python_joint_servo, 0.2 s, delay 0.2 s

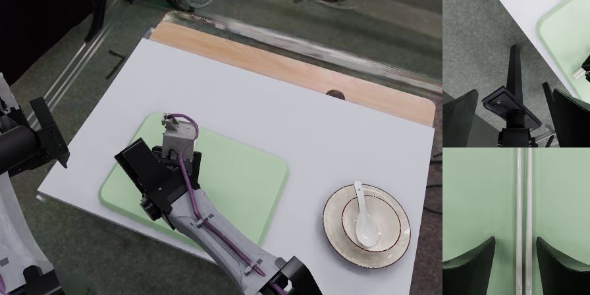R joints 64 150 133 -42 31 43, 322 278 55, 66 17 -73, 22 -98 -3, 46. L joints 51 86 93 -80 0 -1, 172 446 259, 19 24 -95, 79 -61 0, 87. Camera 37 64 837, 44 18 -88, 37 -93 0
right.servo_j([1.120, 2.618, 2.330, -0.741, 0.548, 0.754])
right.gripper.move(0.046)
left.servo_j([0.892, 1.495, 1.630, -1.395, -0.007, -0.014])
left.gripper.move(0.087)

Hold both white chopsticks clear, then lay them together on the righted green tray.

right.servo_j([1.113, 2.613, 2.303, -0.734, 0.544, 0.747])
